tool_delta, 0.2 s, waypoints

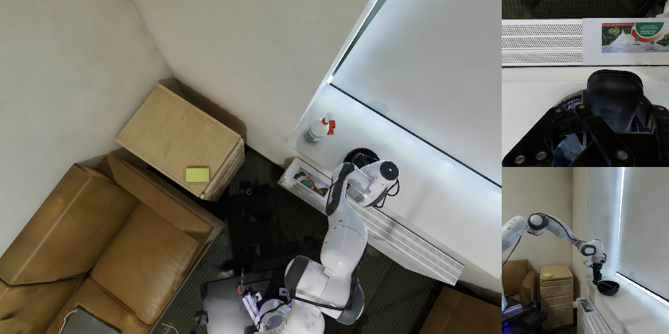R 479 1232 131, 0 100 0, -81 0 59, 54. Camera 1373, 1 99 16, 100 -1 0

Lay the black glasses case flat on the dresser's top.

R508494450500500500460
